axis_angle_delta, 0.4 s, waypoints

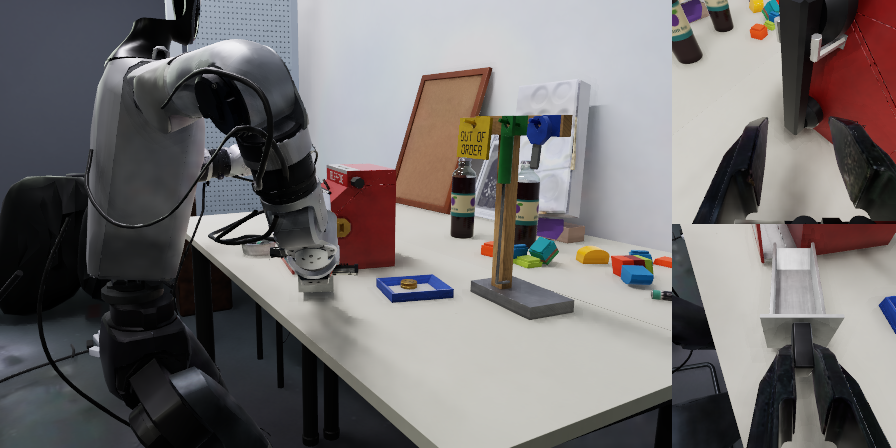R 188 -127 43, 34 78 -53, 92 -39 1, 12. L 349 206 106, 54 -76 -35, -81 -59 2, 41. Camera -95 -803 259, 42 89 -19, 91 -42 -1

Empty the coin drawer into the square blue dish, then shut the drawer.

right position: -0.3 0.2 0.3; rotation: 0.87 0.50 -0.05 1.7; gripper: 0.0
left position: 0.0 0.0 0.0; rotation: -0.33 -0.91 -0.27 0.1; gripper: 4.2
